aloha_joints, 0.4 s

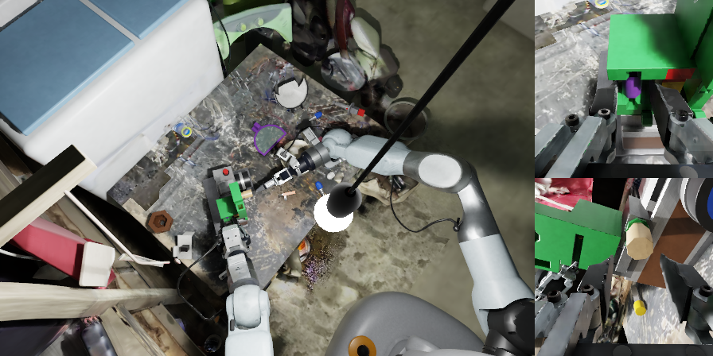R joints -148 -44 74 51 146 -34 -65, 671 -231 91, 46 89 -8, 23 -20 -95, 37. L joints 128 71 -84 -84 -118 3 -12, 698 -103 129, 66 -56 -50, -66 -75 -4, 24. Camera 483 17 1099, 17 -28 -94, -85 -53 0
[2.239, 1.238, -1.459, -1.466, -2.065, 0.056, -0.203, 0.27, -2.589, -0.766, 1.293, 0.895, 2.557, -0.597, -1.139, 0.40]

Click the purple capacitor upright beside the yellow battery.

[2.217, 1.207, -1.456, -1.511, -2.063, 0.056, -0.215, 0.30, -2.497, -0.651, 1.265, 1.051, 2.514, -0.518, -1.054, 0.53]
